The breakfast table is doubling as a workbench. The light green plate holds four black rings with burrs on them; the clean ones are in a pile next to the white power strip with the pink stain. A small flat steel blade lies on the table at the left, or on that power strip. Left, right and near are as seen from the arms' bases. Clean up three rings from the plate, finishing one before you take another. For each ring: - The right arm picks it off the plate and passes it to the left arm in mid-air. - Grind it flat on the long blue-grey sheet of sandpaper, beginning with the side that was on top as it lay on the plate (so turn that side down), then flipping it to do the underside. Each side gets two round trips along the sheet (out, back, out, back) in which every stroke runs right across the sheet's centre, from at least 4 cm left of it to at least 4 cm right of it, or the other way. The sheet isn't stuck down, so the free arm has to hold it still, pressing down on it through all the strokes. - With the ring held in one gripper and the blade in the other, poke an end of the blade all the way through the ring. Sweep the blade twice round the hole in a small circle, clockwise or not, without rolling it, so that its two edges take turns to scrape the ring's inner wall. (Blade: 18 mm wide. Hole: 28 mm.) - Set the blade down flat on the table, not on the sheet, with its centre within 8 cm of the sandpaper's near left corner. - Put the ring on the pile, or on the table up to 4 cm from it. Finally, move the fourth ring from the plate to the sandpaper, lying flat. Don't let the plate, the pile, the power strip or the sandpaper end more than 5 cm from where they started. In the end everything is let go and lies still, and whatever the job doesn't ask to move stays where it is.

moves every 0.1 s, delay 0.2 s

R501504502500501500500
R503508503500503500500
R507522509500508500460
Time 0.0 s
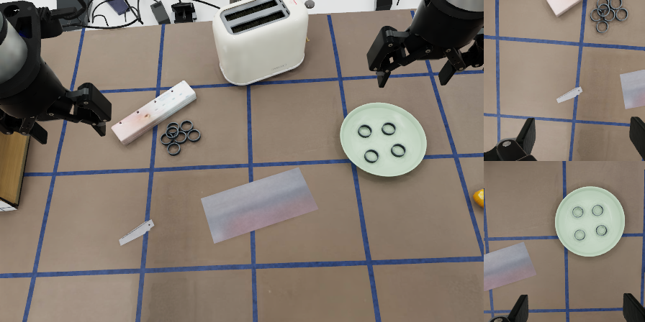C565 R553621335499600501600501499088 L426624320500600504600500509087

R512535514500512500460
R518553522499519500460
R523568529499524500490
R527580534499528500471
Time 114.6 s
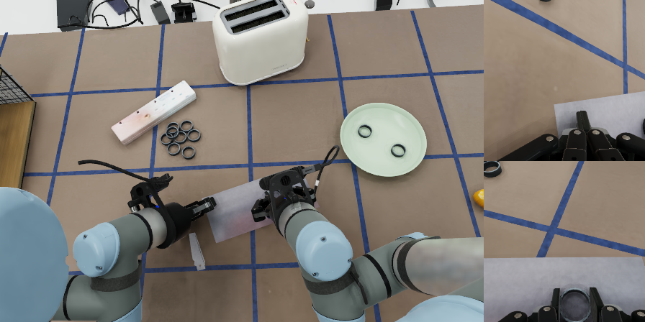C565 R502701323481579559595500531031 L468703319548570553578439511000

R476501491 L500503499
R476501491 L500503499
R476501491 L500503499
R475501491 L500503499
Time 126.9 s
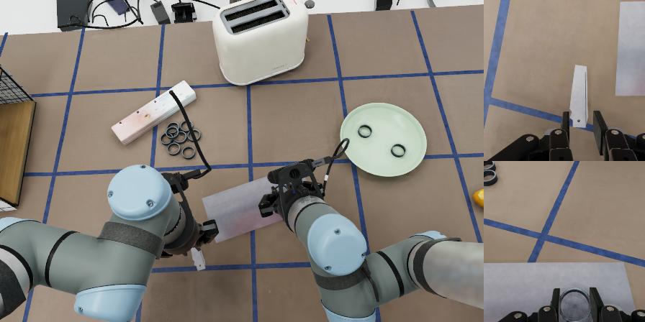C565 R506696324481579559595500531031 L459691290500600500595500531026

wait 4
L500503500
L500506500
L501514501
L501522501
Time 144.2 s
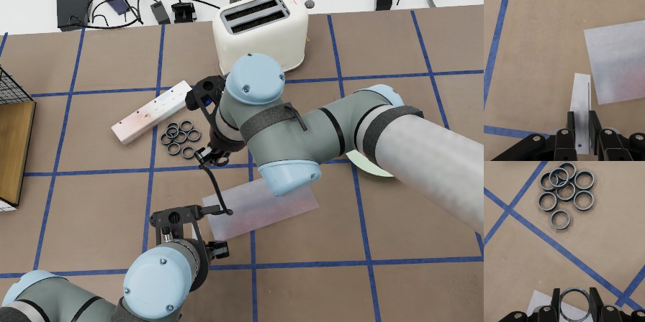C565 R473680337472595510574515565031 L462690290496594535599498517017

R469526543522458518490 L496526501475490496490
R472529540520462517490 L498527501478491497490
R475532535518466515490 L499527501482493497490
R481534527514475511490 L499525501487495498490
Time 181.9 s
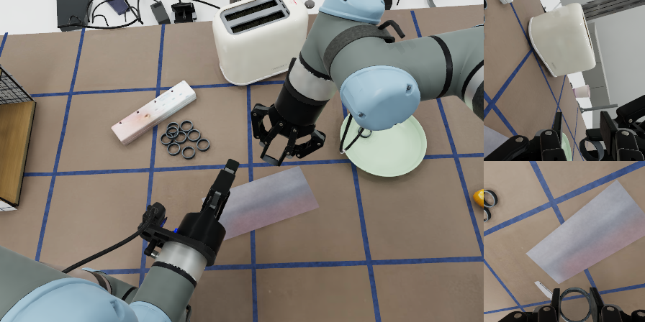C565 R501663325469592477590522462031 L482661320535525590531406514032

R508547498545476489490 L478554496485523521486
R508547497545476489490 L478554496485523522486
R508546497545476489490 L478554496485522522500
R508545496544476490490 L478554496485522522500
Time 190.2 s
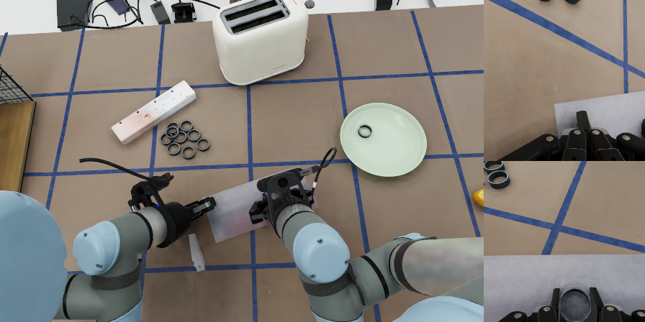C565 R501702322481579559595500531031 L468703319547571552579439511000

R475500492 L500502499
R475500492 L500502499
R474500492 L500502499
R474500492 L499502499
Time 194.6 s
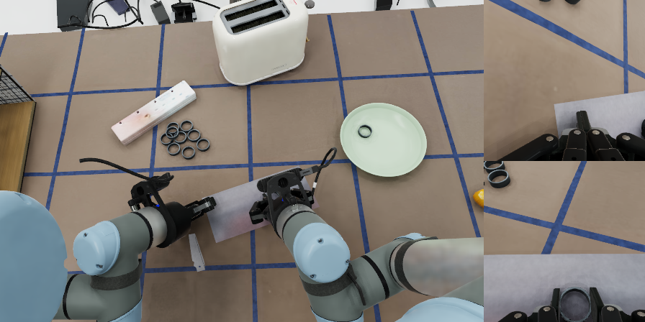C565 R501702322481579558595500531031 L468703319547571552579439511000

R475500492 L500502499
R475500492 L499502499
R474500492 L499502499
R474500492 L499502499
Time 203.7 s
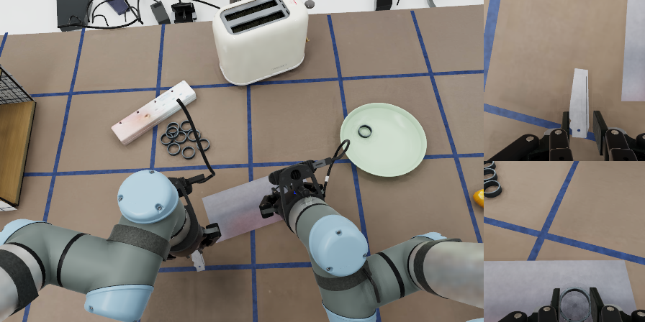C565 R506697323481579558595500531031 L459699290499600499595501530026

L500512499
L500507499
L500504499
L500503499
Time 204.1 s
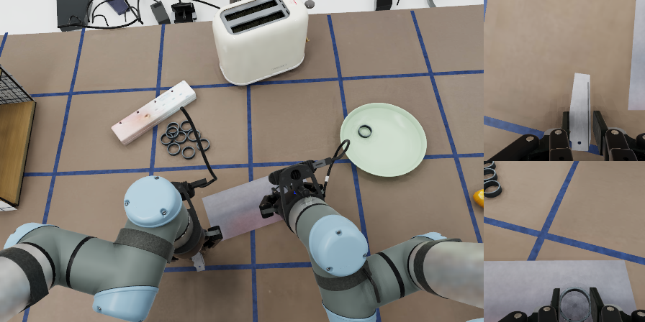C565 R506697323481579558595500531031 L459703290499600499595501530026

L499502499
hold
hold
hold
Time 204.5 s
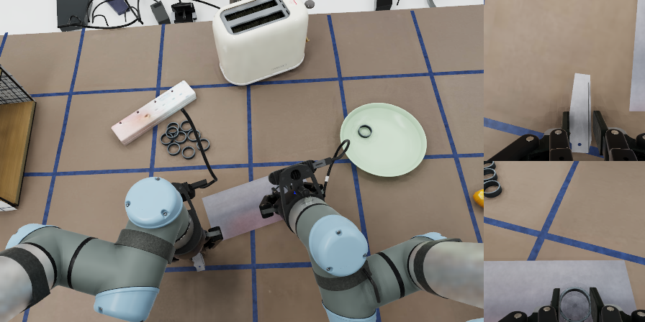C565 R506697323481579558595500531031 L460704290499600499595501530026

hold
hold
L500500501500500499493
L501500501500500499493
L501500500500500499493
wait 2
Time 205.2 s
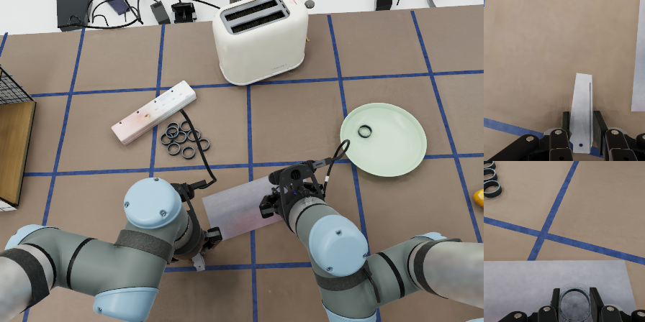C565 R506697323481579558595500531031 L459704290500600499595501530023

hold
hold
L500500500
L500501500
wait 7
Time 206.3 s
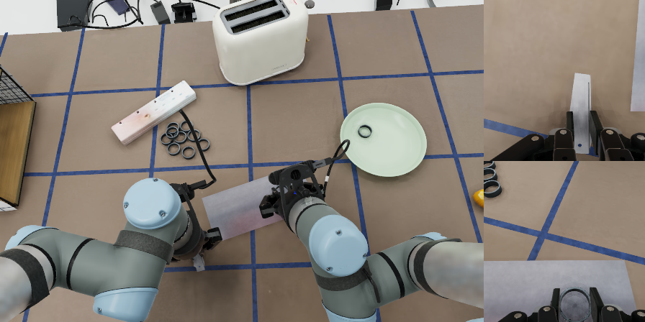C565 R506697323481579558595500531031 L459704290500600499595500530019

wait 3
L500501500500500500481
L500500500500500500481
L500500500500500500481
hold
L499494497500500500483
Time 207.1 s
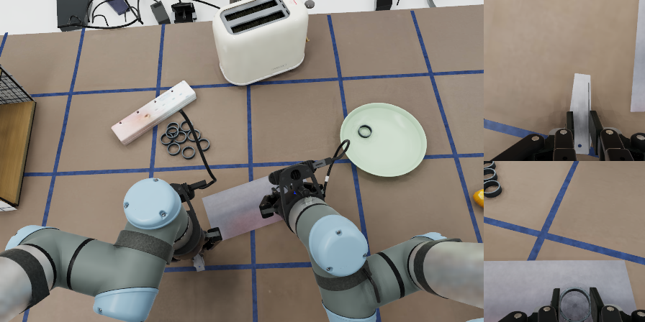C565 R506697323481579558595500531031 L459704290500600499595500530018

L499494498500500500483
L500500500500500500483
L500500500
hold
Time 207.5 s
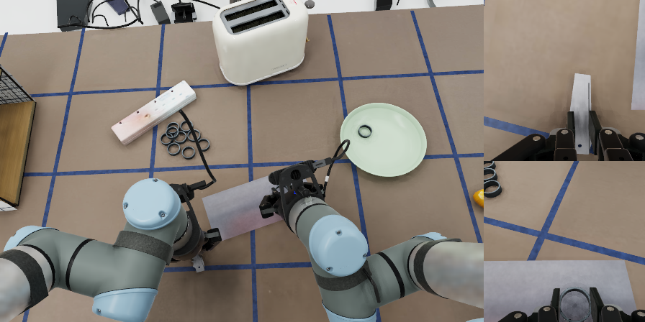C565 R506697323481579558595500531031 L459704290500600499595500530017

hold
hold
hold
hold
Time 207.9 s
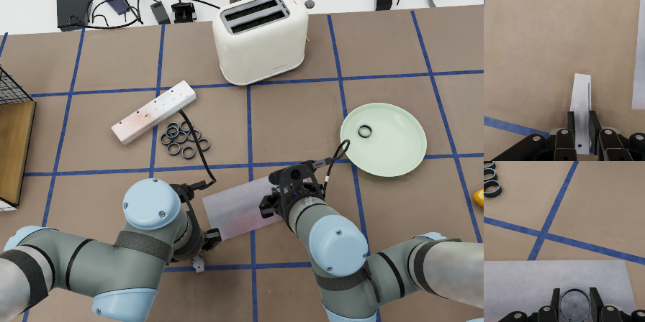C565 R506697323481579558595500531031 L459704289500600499595500530017

hold
L500497500
L500495500
L502489501502501500490
L504483501503501500490
R500498500498501499490 L509479503507503500490
R499496500497501499490 L514476504511504500490
R497489499491503498490 L520477505516506501490
R495481499486505498490 L525479506521508501490
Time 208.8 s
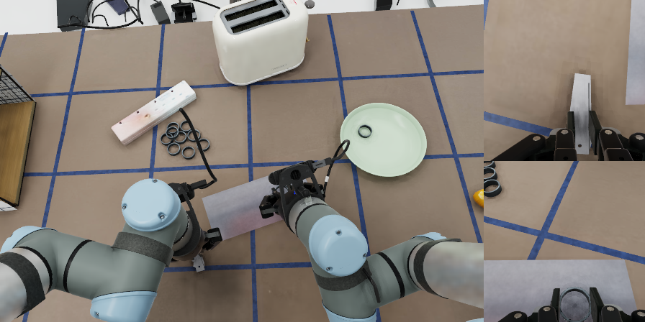C565 R507697323481580558595500531031 L461700290500600503596499529017

R493470497477509496490 L529481507524509502490
R491461495470512495490 L532483507526510502490
R489453493463514494490 L534484507528510503490
R488446491459516493490 L534484507528510503490
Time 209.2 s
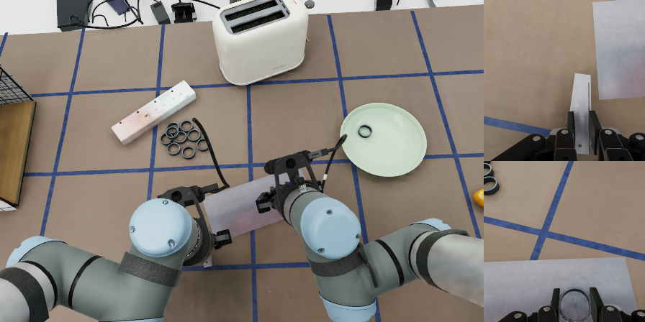C565 R505694323485586549596502527031 L466696291499598517597497523017

R485443489458516493490 L535485507528510504490
R482441487457517492490 L535485507528510505490
R474447484462515493490 L534485507528510505490
R467453482467513494490 L534485507528509506490
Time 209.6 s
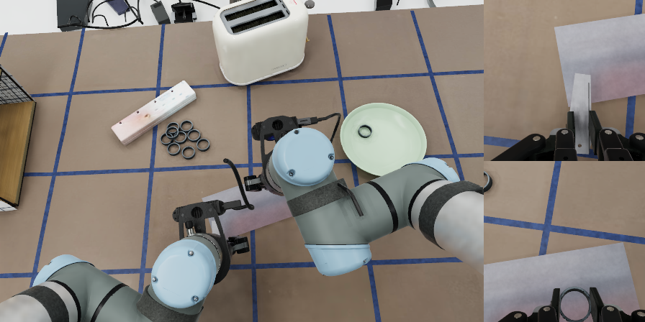C565 R502684322494597521599503515031 L474692293499592540599495514017

R462468480476509495490 L531484509525508506490
R460480480483506497490 L527483510523507505490
R466491482490504498490 L521483511517506504490
R473498485495502499490 L516483512513504503490
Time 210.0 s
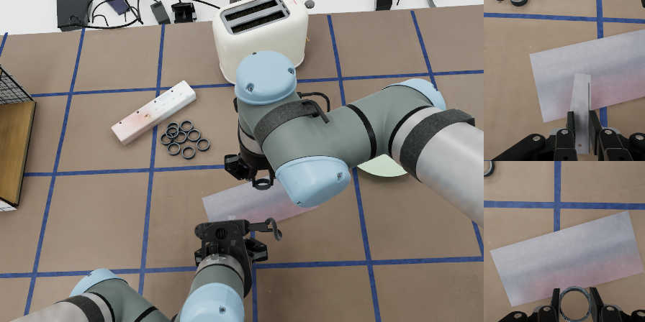C565 R494672317500600491600501502031 L483688296499579562600498504017

R482501489 L510486510508503502490
R489502492 L506489508505501501490
R494502495 L504493506
R497501498 L502496504
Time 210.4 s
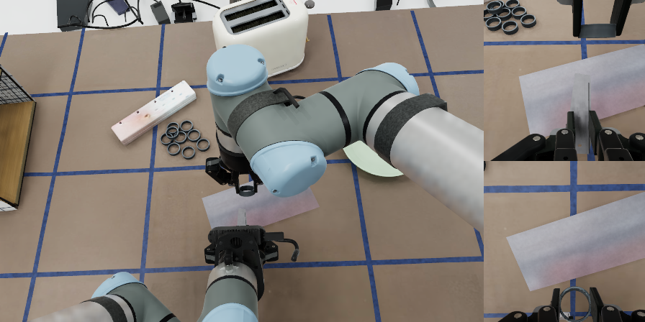C565 R488672314500599487600500501031 L486685298499572569600500501017

R498501499 L501498502
L501499501
hold
hold
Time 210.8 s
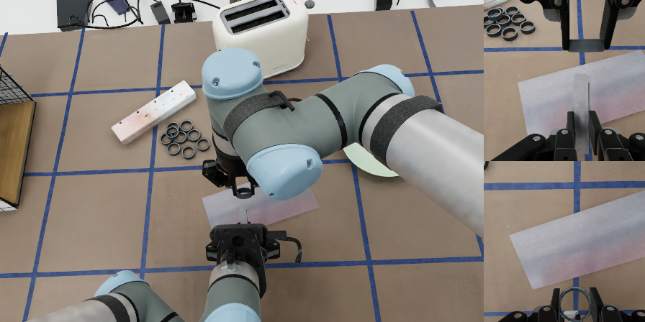C565 R487672313500599487600500501031 L487683299499571570600500501017

L501498502
L501498504
L501494510
L501490515
L501485521
L501480525
L501481524
L501483522
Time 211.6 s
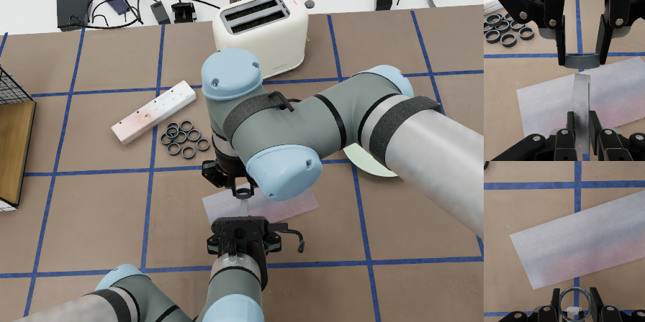C565 R487672313500599487600500501031 L487681303499571570600500501017

L501488517
L502493512
L503495507
L504497503
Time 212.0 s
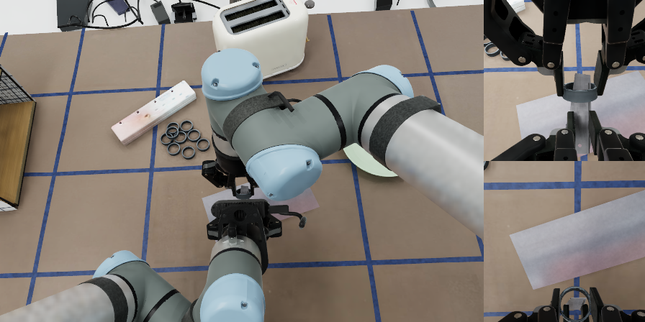C565 R487672313500599487600500501031 L488677307499571570600500501017

L504497500
L504496498
L502495497
L501494496
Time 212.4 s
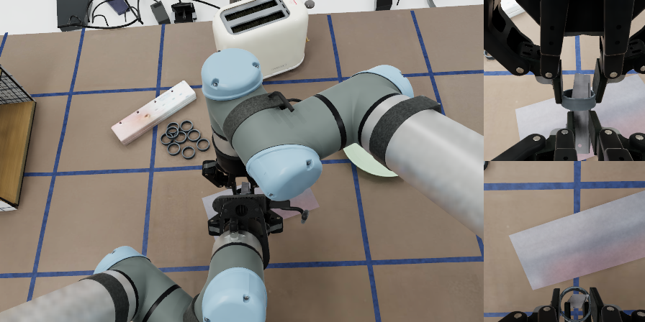C565 R487672313501599487600500501031 L488677309499571570600501501017

L498495496
L496495496
L494497497
L493499498
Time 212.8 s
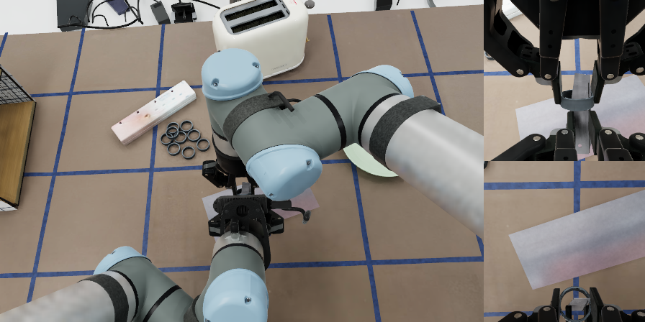C565 R487672313500599487600500500031 L488676308499571570600501501017

L492500500
L492502501
L494503502
L496503503
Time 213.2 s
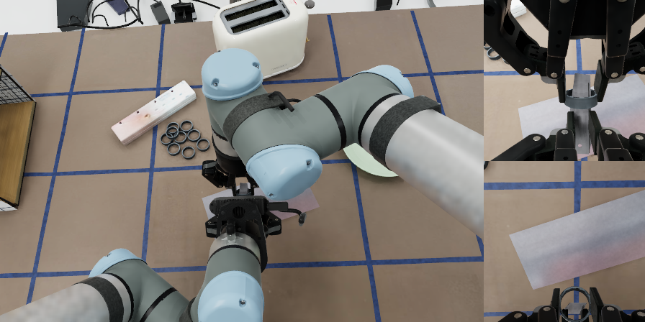C565 R487672313500599487600500500031 L487675307499571570600500501017

L498504503
L500505504
L503505503
L505504503
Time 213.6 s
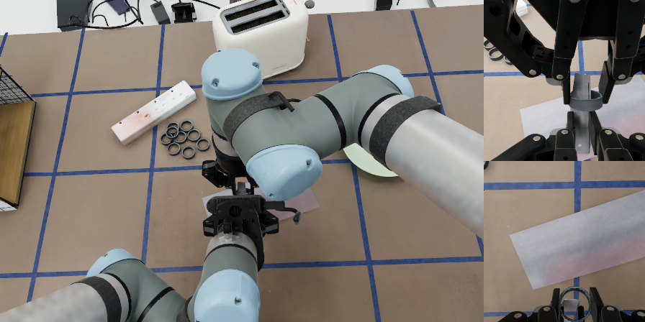C565 R487672313500599487600500500031 L486676308499571570600500501017

L506502502
L507500500
L507499499
L506498498
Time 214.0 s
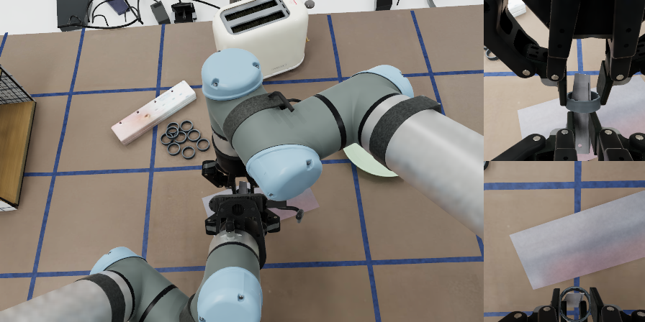C565 R487672313500599487600500500031 L487677309499571570600500501017

L504497497
L503497496
L501496495
L499495495
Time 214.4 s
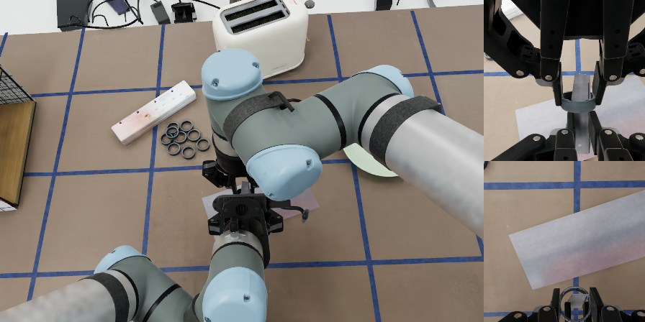C565 R487672313501599487600499501031 L488676309499571570600501501017

L496496496
L495497496
L493499498
L492500500
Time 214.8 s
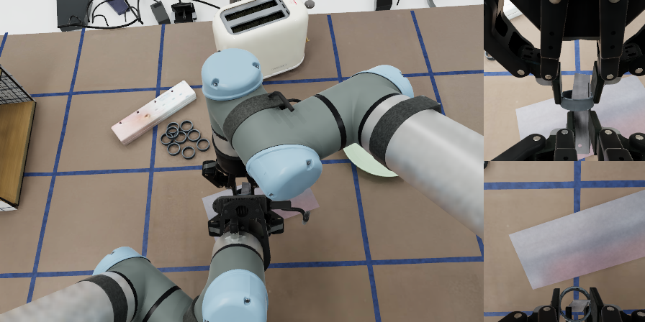C565 R487672313500599487600500501031 L488675308499571570600500501017

L492501501
L493502502
L495503503
L497504503
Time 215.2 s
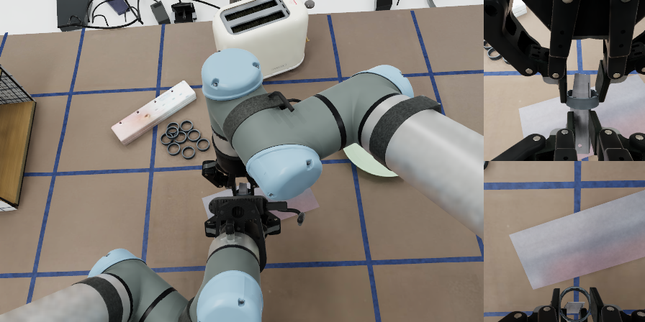C565 R487672313500599487600500501031 L487675308499571570600500501017

L500504503
L502505503
L505504502
L506502502
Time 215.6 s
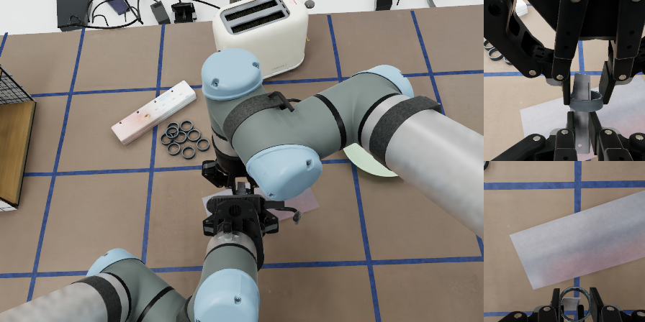C565 R487672313500599487600500501031 L486676308499571570600500501017

L507501501
L507500499
L506499498
L505498497
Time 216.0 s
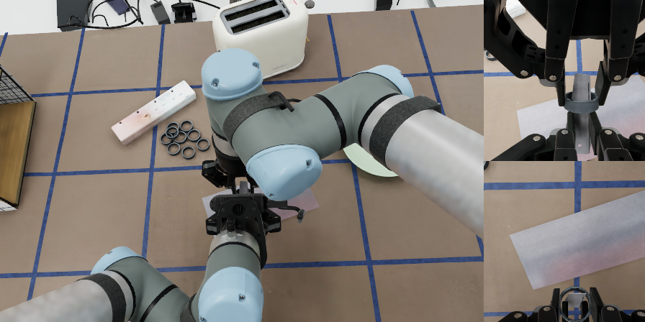C565 R487672313500599487600500501031 L488676309499571570600500501017

L503497496
L501497496
L499497497
L497498498
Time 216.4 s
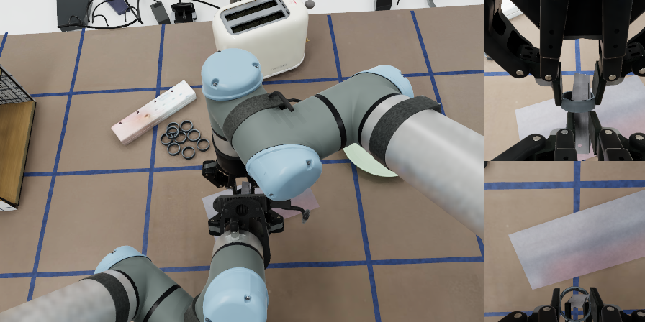C565 R487672313501599487600499501031 L488676308499571570600501501017

L496499499
L496500500
L496501500
L497501500
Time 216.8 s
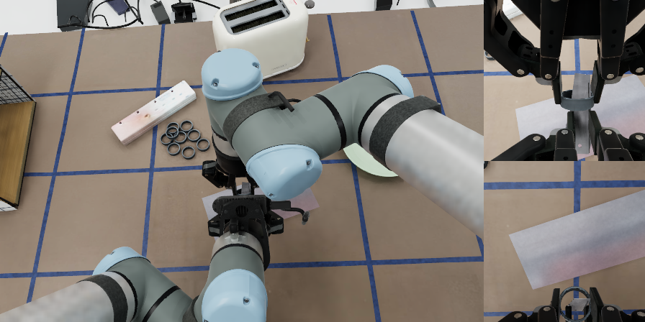C565 R487672313500599487600500501031 L488676308499571570600500501017

L498500500
hold
hold
hold
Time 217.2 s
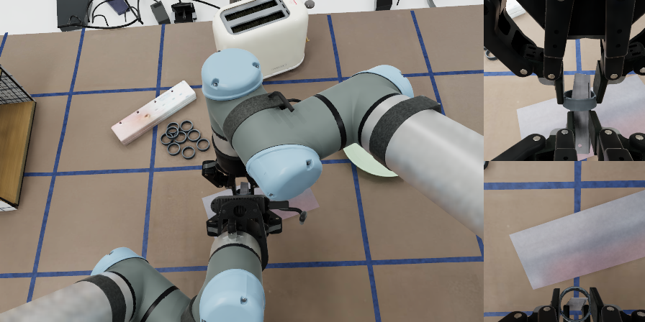C565 R487672313500599487600500501031 L488676308499571570600500501017

R500499501 L499502498
L499503497
R500497503 L500508492
R500496504 L500512488
R499495508500499500490 L499518482
R498494512501498501490 L497522477498500500490
R492499521504492503490 L487523474494498499490
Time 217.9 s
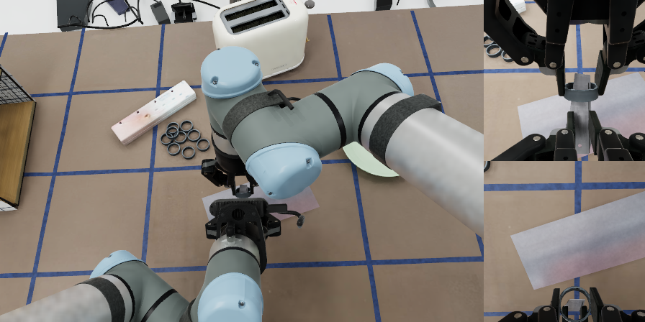C565 R487671313500599487600500501031 L487677307499571570600500501017

R486503528508486506490 L479523473491497499490
R476510539513478510490 L465520473485495498490
R468516548517471512490 L454516473481493497490
R462521555521465515490 L445514474477491496490
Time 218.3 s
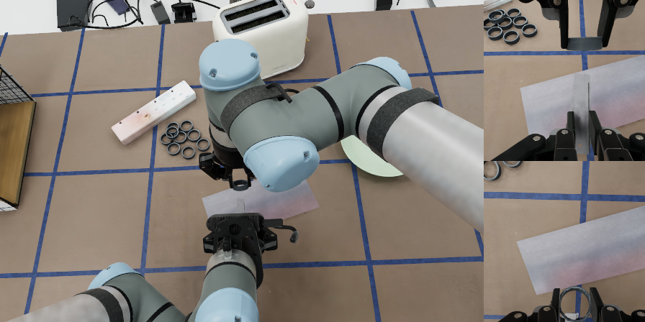C565 R485670318498600490600502506031 L485683301499574567600500502017

R458525558523461516490 L440513474475490496490
R456527560525459517490 L444514477473490495490
R454528561526458518490 L449515479473490495490
R454529562526458518490 L461517484472490495490
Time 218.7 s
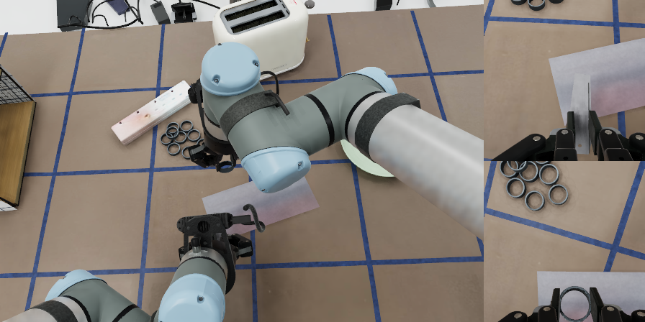C565 R476675331487599505593511534031 L472686295497585553600498509017

R453529562526458518490 L471520489472489495490
R454529561526458518490 L482522494472489495490
R454528561526458518490 L490523499472489495490
R459531555524462516490 L495526501475490496490
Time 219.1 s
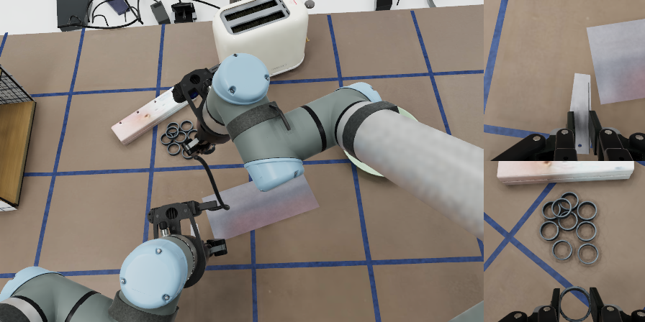C565 R465681345468593517573513567031 L462690291497595532598497517017

R463534549521466514490 L497528501476491496490
R473536537516474511490 L498528501481493497490
R480537527512481508490 L499527501485495498490
R488532517508488505490 L500522501491496499490
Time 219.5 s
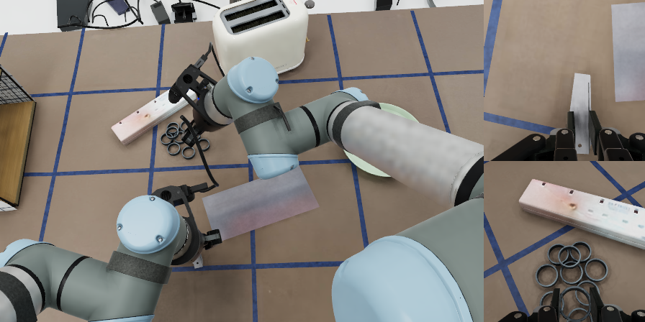C565 R454688359449583522547506588031 L460696291499599511597499526017

R494527510504493503490 L500518501494498499490
R497519506502497501490 L500512501497499500514
R499513503 L500508501499499500509
R500508502 L500504501500500500509
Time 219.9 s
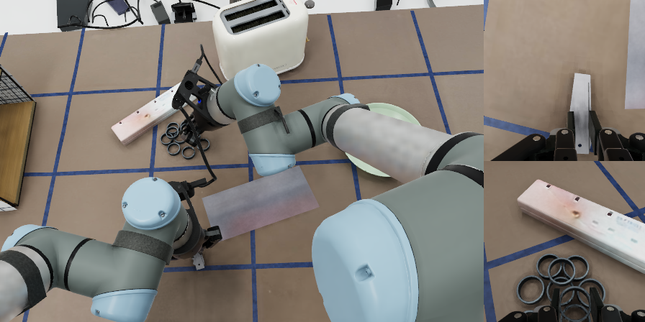C565 R450696364442579521535500594031 L460702291500600501596500530017

R501505501 L500502501500500500509
R501503501 L500502501
R501502500
hold
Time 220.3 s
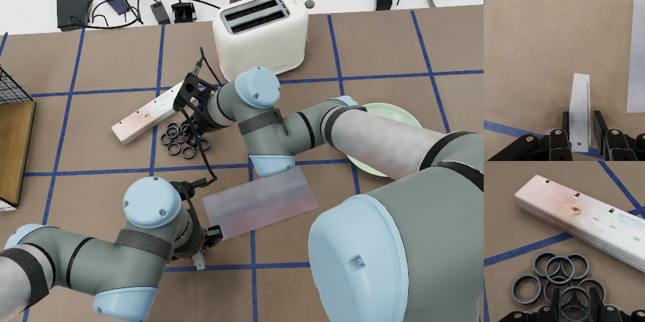C565 R450698365442579521534500594031 L460703291500600500595500530026

hold
hold
hold
hold
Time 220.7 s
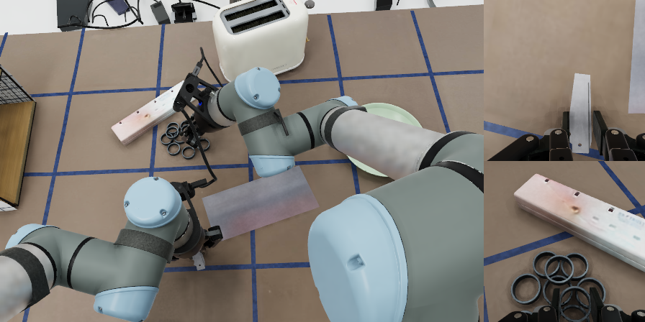C565 R450698365442579521534500594031 L460704291500600500595500530026

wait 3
R500500500500500500514 L500497500
R500500500500500500510 L500494500
R500499500500500500510 L500486499
R500499500500500500510 L500477500
R500494500500500500509 L500467500
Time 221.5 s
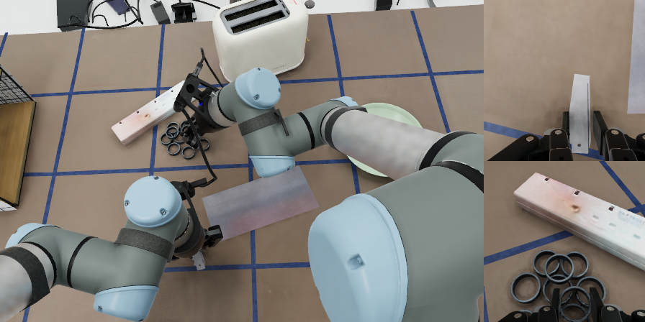C565 R450699365442579521534500594032 L460703291500600500595500530026

R500489500 L500459500
R503479499 L500459499
R507470499500501499500 L500462499
R521467495498503497500 L500471499
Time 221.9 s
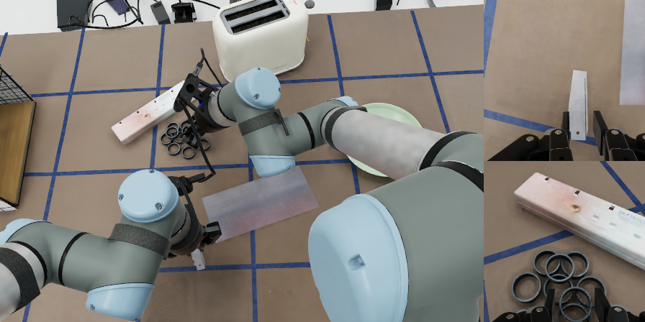C565 R450698364442579521534500594041 L460696291500600500595500530026

R534466491497505495500 L500479499
R555471485494507492500 L500487500
R571477480493510489500 L500492500
R586483479491512487500 L500496500
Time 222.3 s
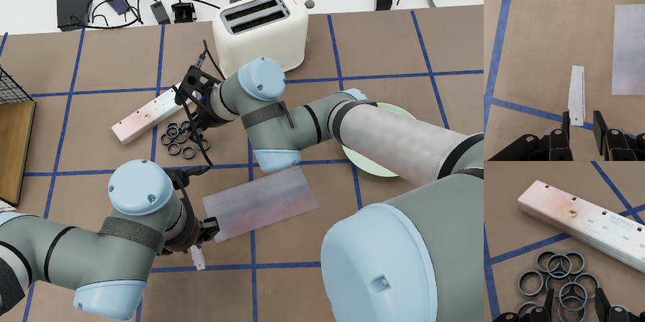C565 R455691363444580521536501593042 L460689291500600500595500530026

R596488479490513485500 L500498500
R602492484489514485500
R606494489489514484500
R608495495489514484500
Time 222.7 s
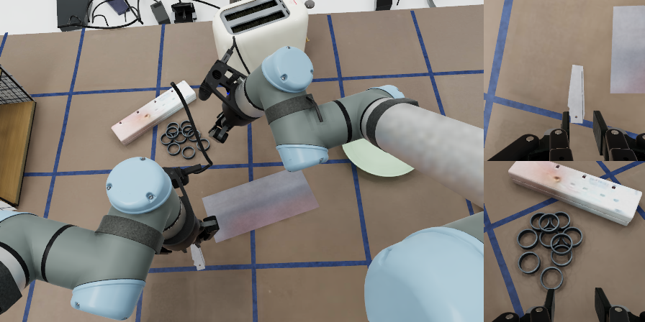C565 R474687359455587520545503589042 L460688291500600500595500530026

R609496500489514484500
R610496503490514484500
R610497505490514484500
R611497506490514485500
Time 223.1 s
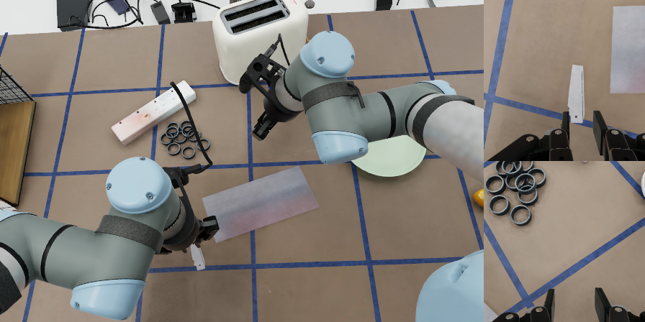C565 R499686357469594516556505583042 L460687291500600500595500530026

R611497506489514485500
R609497506489514485500
R608497507490514485500
R597502506491512486500
